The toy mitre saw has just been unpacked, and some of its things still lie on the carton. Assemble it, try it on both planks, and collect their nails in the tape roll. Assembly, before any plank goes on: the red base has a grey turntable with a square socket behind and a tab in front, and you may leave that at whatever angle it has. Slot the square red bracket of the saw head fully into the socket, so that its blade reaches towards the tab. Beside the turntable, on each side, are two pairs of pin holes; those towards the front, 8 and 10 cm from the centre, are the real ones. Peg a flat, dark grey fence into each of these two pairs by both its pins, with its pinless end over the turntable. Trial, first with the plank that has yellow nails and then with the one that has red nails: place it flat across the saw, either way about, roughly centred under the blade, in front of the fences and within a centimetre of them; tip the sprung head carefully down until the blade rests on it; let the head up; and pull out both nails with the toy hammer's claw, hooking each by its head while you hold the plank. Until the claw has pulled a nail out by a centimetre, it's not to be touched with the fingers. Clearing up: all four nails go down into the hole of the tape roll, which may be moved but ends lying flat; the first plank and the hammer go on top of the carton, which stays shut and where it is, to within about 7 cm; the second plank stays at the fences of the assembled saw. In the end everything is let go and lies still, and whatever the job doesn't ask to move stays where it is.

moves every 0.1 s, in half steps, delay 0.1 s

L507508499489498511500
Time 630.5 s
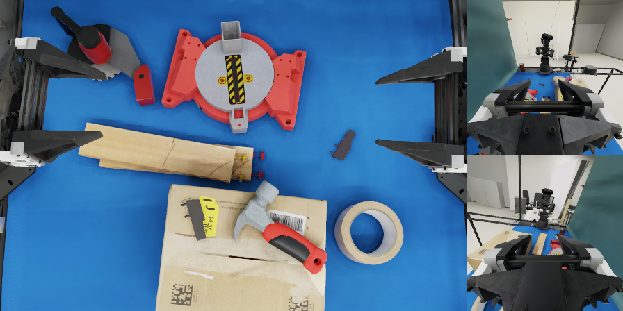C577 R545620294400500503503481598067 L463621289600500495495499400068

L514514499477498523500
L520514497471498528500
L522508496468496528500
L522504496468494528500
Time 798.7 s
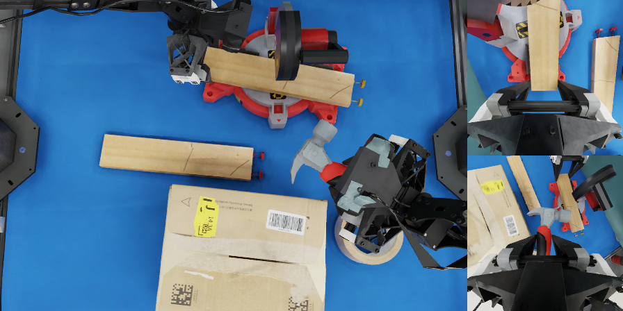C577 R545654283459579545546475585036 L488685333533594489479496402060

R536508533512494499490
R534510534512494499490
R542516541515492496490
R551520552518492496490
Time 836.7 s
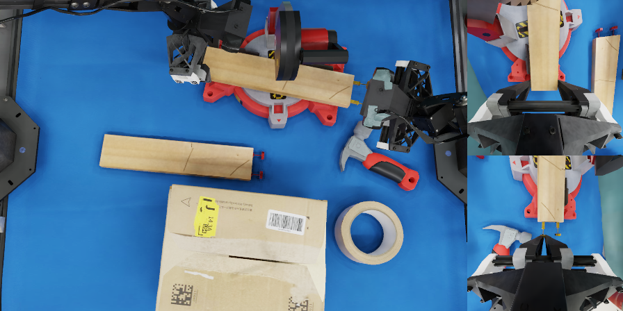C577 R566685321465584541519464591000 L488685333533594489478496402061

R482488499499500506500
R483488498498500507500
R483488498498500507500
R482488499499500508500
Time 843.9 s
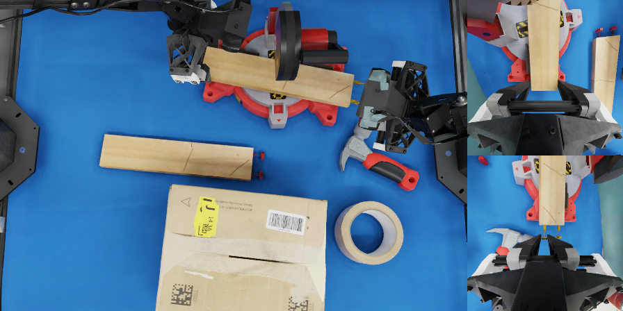C577 R564684320464584541518464591014 L488685333533594489479496402061

R483488498498500507490
R482488499501500507490
R482488499501500507490
R483488498499500506490
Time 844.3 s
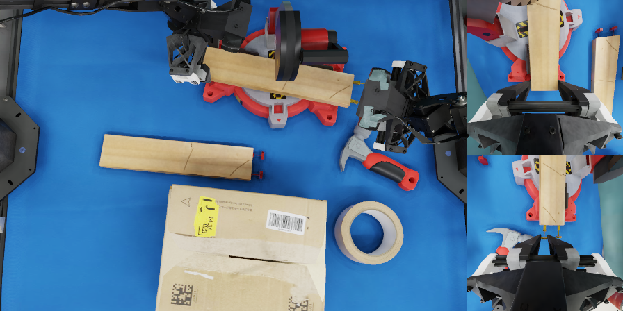C577 R564684320464584541518463591014 L488685333533594489479496402061

R483488498498500507490
R483488498498500507490
R483486498499500508490
R483486498501500507490
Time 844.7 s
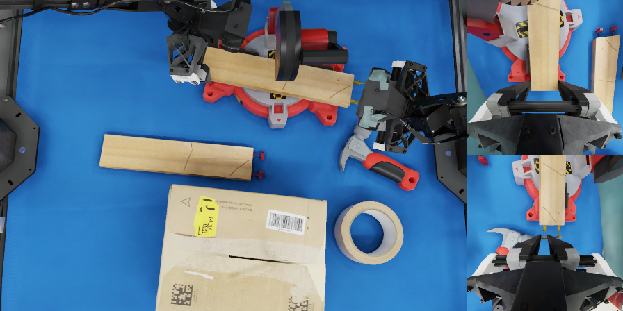C577 R564684320464584541518464591014 L488685333533594489479496402061

R483488498499500506490
R483488498499500506490
R482486499499500508490
R486490498499500506490
R493494501
R499494498
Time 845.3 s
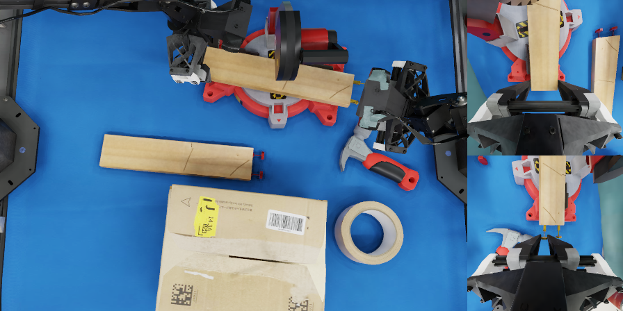C577 R564684320464584541518463591014 L488685333533594489479496402061

R506494498
R512494496
R515494493
R519496492 L497500505
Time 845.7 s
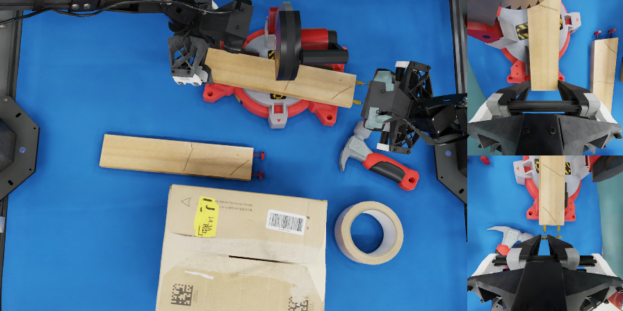C577 R565683319462583540518464591014 L489685332534593489479496402061

R526498495 L495500507
R538500493 L492502509
R547502491498504497490 L487504513
R533476471496500495490 L492502509
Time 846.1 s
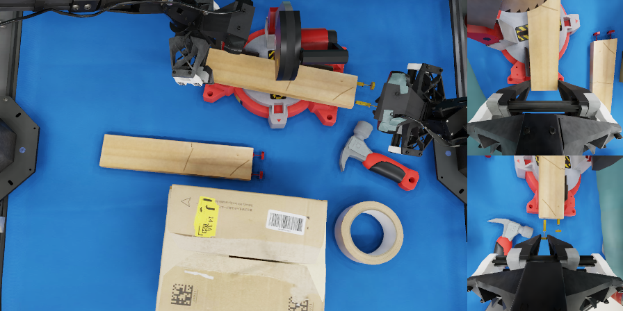C577 R572684318464584541519463591014 L489685332533594489479496402061

R518454448493494495490 L498500504
R503448429488490491490 L497502502
R484446421485488491490
R477448419483490491490 L497502502
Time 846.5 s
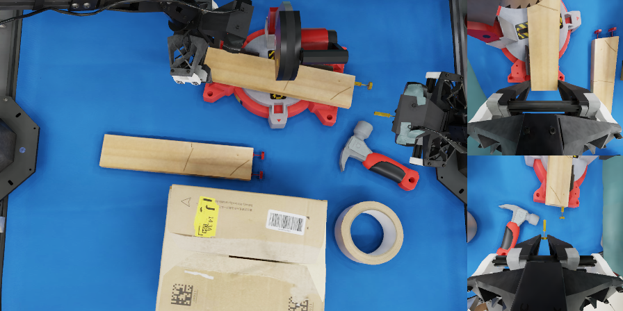C577 R576678309469588536511466593014 L489685332533594489478496402061

R478460443486492496490 L497502502
R474466441486492496490
R470468432484492492490
R465464416481486489490
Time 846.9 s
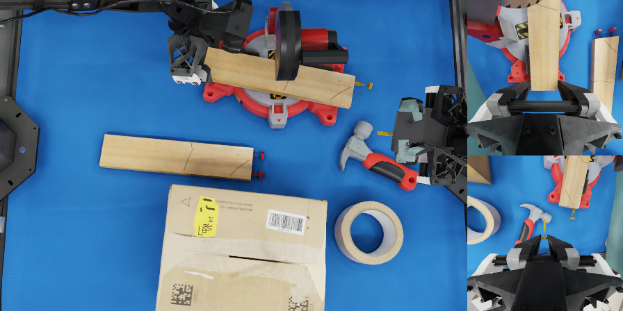C577 R575673299475593527505473596014 L489685332533594489478496402061

R471472437487490493490
R471476434484490492490
R468476424483490491490
R464474409479488489490
